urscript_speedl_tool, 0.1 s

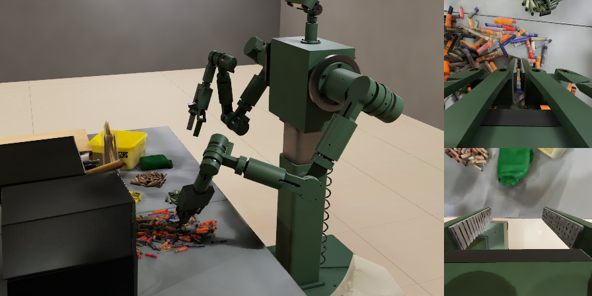R -131 732 2192, -28 95 -11, -34 1 94, 85. L -128 832 1581, -27 78 56, 90 0 44, 4. Camera 858, 0 34 94, 100 0 0

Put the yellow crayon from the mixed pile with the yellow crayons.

speedl(in_tool([0.000, 0.000, 0.000, 0.00, 0.00, 0.00]), a=5) # right
rq_move(0) # right
speedl(in_tool([0.026, -0.004, -0.031, 0.00, 0.00, 0.00]), a=5) # left
rq_move(235) # left
